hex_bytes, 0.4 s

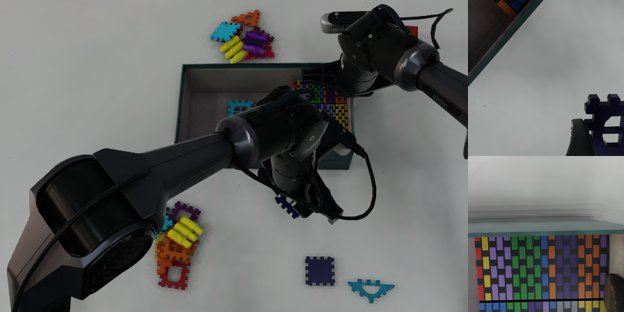R 130 779 456, 1 97 24, 100 0 -5, 2. L 27 760 261, 2 100 -7, 67 -6 -74, 47. Camera 856, -8 91 40, 100 8 0

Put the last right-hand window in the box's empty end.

800800800800800800FFF9952E171E8618A3172A6F
